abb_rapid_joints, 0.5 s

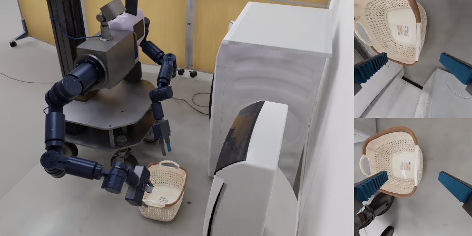R joints 130 -40 44 69 -93 68 1, 407 -454 218, 17 43 -89, 8 -90 -42, 91. L joints 15 118 20 -50 117 -48 -102, 374 -134 223, 37 -37 -85, -7 90 -43, 92. Camera 917 -1474 1426, -28 78 -56, 94 34 0
T_ROB_R: MoveAbsJ [130.4,-40.1,43.5,69.4,-93.3,68.4,0.7], vmax, fine, tool0;
T_ROB_R: g_MoveTo 91.1;
T_ROB_L: MoveAbsJ [15.4,118.3,19.6,-49.6,116.7,-47.8,-101.7], vmax, fine, tool0;
T_ROB_L: g_MoveTo 92.0;

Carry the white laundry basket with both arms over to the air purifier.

Stop;
